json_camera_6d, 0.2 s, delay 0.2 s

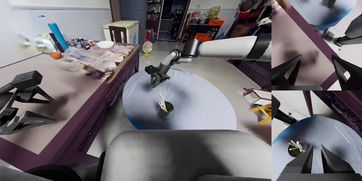R 108 -33 489, -38 77 51, -47 -63 62, 22. L -299 69 277, 42 42 80, 54 60 -59, 89. Base. Camera 531, 0 -70 -71
{"right": {"position": [0.108, -0.033, 0.489], "rotation": [-0.799, 0.001, -0.602, -0.466, -0.633, 0.618], "gripper": 0.022}, "left": {"position": [-0.299, 0.069, 0.277], "rotation": [0.730, -0.683, -0.030, 0.536, 0.599, -0.595], "gripper": 0.089}, "base": [0.000, 0.000, 0.000]}

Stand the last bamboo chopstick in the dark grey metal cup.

{"right": {"position": [0.017, -0.043, 0.560], "rotation": [-0.675, 0.440, -0.592, -0.733, -0.491, 0.470], "gripper": 0.024}, "left": {"position": [-0.299, 0.070, 0.278], "rotation": [0.729, -0.683, -0.029, 0.537, 0.599, -0.594], "gripper": 0.089}, "base": [0.000, 0.000, 0.000]}
